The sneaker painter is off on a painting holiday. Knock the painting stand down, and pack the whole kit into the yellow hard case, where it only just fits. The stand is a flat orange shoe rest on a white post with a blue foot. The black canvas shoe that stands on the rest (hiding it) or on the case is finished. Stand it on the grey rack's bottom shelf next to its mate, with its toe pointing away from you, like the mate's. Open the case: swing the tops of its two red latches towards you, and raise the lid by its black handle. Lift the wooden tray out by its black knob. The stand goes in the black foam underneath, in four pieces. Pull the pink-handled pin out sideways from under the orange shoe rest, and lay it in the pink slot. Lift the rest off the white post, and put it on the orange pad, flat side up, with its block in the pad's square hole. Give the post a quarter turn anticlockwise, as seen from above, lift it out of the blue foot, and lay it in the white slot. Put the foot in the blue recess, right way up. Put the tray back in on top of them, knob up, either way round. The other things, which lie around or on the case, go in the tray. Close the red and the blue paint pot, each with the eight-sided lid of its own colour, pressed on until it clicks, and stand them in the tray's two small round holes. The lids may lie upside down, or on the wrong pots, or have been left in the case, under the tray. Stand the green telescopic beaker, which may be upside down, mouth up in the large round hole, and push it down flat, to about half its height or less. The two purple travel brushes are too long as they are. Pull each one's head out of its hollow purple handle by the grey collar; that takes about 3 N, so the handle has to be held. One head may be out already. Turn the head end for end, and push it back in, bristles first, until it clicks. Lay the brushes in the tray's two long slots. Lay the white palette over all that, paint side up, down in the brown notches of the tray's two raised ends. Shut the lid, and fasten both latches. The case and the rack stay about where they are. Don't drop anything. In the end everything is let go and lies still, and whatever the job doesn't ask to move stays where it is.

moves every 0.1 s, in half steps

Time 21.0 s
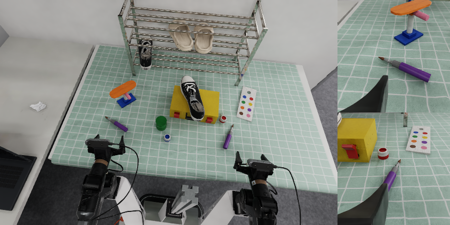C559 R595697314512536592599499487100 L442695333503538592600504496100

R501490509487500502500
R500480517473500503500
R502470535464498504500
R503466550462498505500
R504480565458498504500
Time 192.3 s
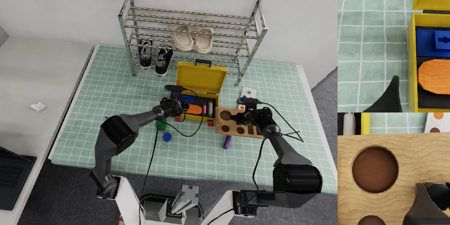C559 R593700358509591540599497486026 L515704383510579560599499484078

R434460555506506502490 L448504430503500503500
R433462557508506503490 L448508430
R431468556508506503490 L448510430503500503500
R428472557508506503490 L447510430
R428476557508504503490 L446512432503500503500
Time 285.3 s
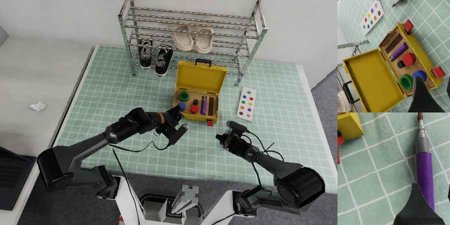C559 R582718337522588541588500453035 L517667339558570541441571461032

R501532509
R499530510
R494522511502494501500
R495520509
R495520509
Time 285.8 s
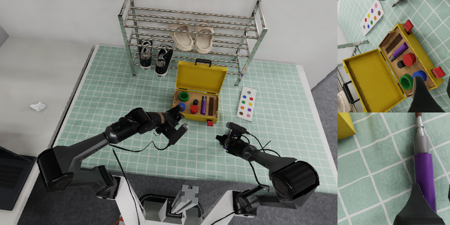C559 R584722338524588542588499452035 L517667339558570541441571461032

R495522507
R495524507
R494520506
R492514504
R492510504
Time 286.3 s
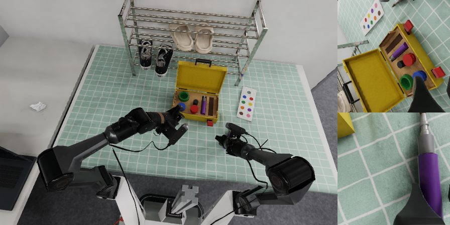C559 R583725338523588542588500453035 L517667339558570541441571461032

R493508502
R493508502
R493506502497496501465
R494506500497496501465
R497502501498498499480
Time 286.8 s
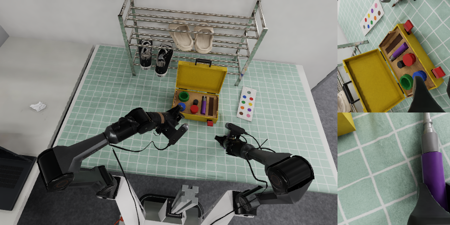C559 R583725339522588542588500453021 L517667339558570541441571461032

R497502501500498500480
R497502501500498500480
hold
hold
hold
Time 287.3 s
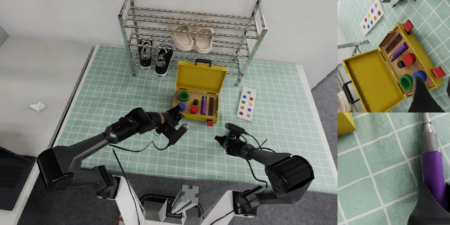C559 R583725339522588542589500454021 L517667339558570541441571461032

hold
hold
R498486506506500502490 L500500500473468480507
R497472509511500506490 L500500500444438461507
R482454508513494511490 L499500502423414447500
R470440506515488516490 L501502503417406442500
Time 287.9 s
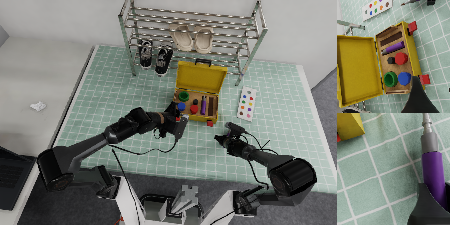C559 R581722340518587546590504456021 L517666340558570541474564428038

R454432498513476522490 L503502499413404439500
R441428492512468526490 L503502499412404437500
R432428488511462527490 L502502501414404437500
R431426486511462529490 L503504499414404437500
R430424488511460529490 L503506499412404439500
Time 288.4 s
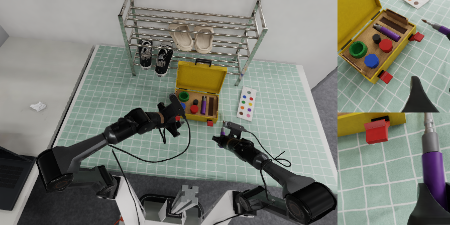C559 R572713336497587549595518474021 L517665340559570541545514412038

R429420490512460532490 L501506498412404439500
R428418489512460532490 L503504497413404439500
R427418484511460529490 L503504499413404439500
R428418483511458529490 L503504497415406440500
R428416481511458529490 L503504499417406441500
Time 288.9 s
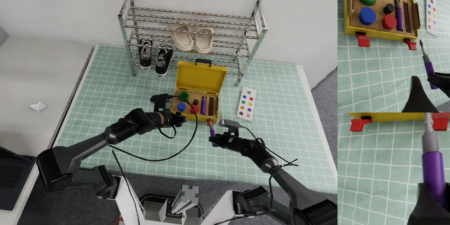C559 R557700333464581546592539503021 L517666341559570541580442483038

R428416481512458532490 L504504499417408441500
R426414480512458532490 L504502499417406441500
R426412480512458532490 L510504495451442463500
R431416479513460530490 L515506493486476486500
R449434484509472522490 L515504495508500503500
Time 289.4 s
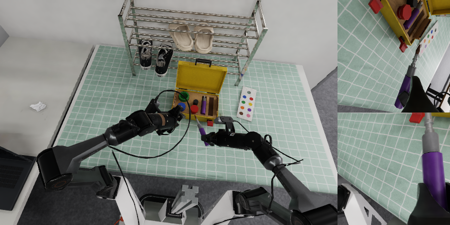C559 R543687329438570536578555528021 L517666340559569543555427542038

R457444484508476520490 L518506492516510508500
R460448486506478519490 L521510488518514509500
R460448486507478517490 L524512487520514509500
R464452487507480517490 L521516488517514511500
R474460491506484513490 L516518491512510508500
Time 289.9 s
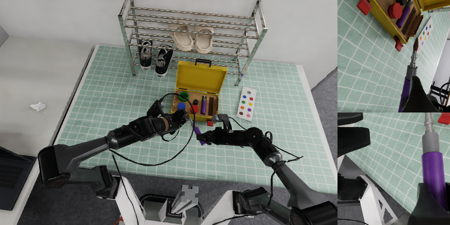C559 R537681328428564529569561538021 L520664338560566546559425530038

R476464491506486513490 L513520492510510508500
R478464490507488511490 L513520492508508507500
R480464491507488511490 L513520492508508507500
R478464490507488511490 L513520492508508507500
R476464489507488511490 L513520492509508510500
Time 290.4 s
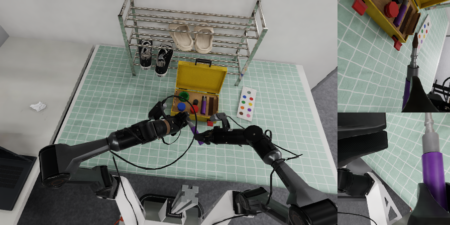C559 R535679327424561525565564542021 L522665336560564548561425524038

R478466490505488510490 L513520492507508509500
R484470492505490510490 L510520495506508506500
R486472491506492508490 L508518496504506506500
R488474492506494506490 L505518498502504505500
R490476492504496506490 L505518498502504507500
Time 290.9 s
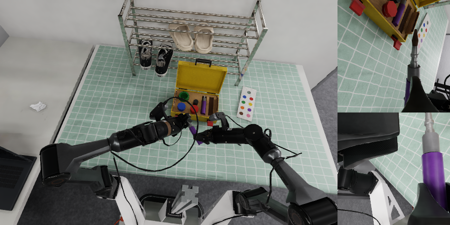C559 R533678327423559523562565544021 L523665336560564548563425521038

R491476495504496506490 L505518498502504505500
R491476495504496506490 L505516498502504505500
R493480495504496506490 L503510499
R496486494503498503490 L503504499
R498490495
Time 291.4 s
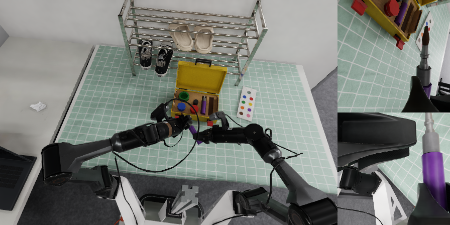C559 R532675326421557523560566545021 L523667336560565547565426520038

R499494497
hold
hold
hold
L504506506
L509512510498498499500
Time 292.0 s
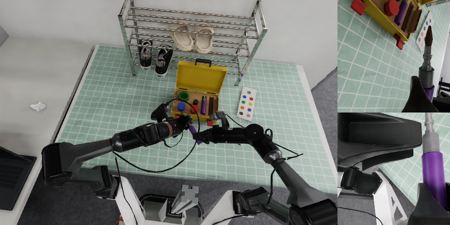C559 R532675326421557523560566546020 L524667336560565547565426519038

L512514513
L510514514
L504508512
L504508512
L504510512499494497500
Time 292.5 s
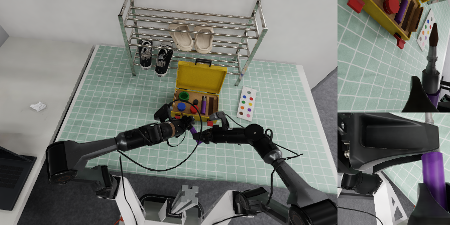C559 R532675326421557523560566546020 L526670337560565547565427519038

L505512515499494497500
L504508512499494497500
L501504509
L497500508
L498500506
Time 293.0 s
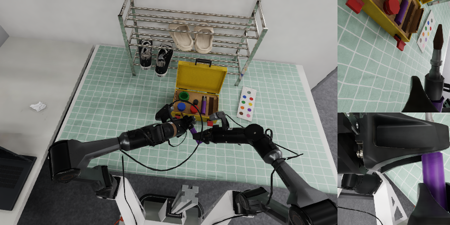C559 R532675326421557523560566546020 L527671338560565548565426519038

L496500505
L496500505498496499462
L496500505498498499462
L497500503498498499477
L499498502500498500484
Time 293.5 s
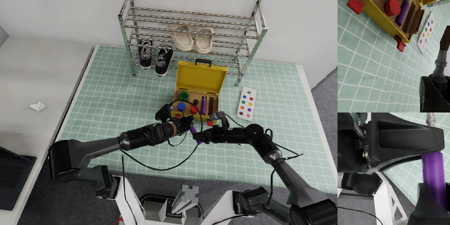C559 R532675326421557523560566546020 L527672338559565548564426520017

L499498502500500500484
L499500502498500499484
hold
hold
hold
